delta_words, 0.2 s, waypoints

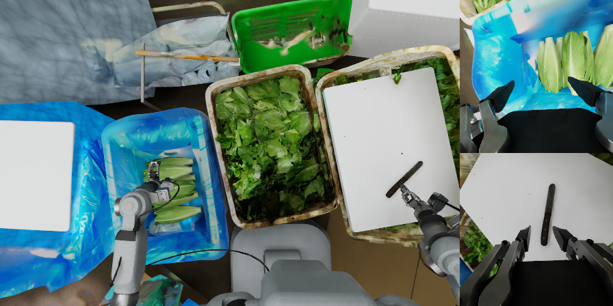R 565 1073 -105, 6 88 47, 80 24 -56, 47. L -347 1175 -54, -4 95 30, 7 31 -95, 99. Camera 1684, -6 100 2, 100 6 0

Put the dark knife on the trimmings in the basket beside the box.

R right 1 down 2 near 8 tipnear 1 cw 1 close 1 L right 2 up 8 away 2 tipaway 1 open 1
